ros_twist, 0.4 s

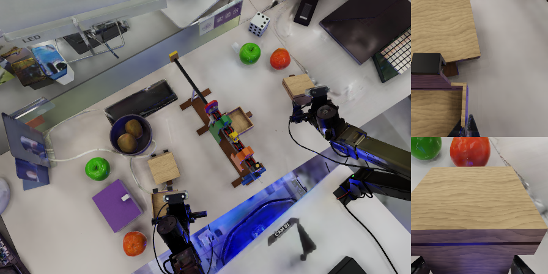R 334 -340 80, 74 -30 -61, -43 -90 -7, 62. L 347 202 67, 60 -36 -71, -52 -85 -1, 3. Camera 277 158 1062, 17 -16 -97, -63 -77 1

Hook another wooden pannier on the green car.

right_twist: {linear: {x: -0.020, y: 0.070, z: 0.075}, angular: {x: 0.42, y: 0.27, z: -0.02}}
right_gripper: {position: 0.020}
left_twist: {linear: {x: 0.028, y: -0.068, z: 0.027}, angular: {x: 0.04, y: 0.06, z: -0.48}}
left_gripper: {position: 0.000}
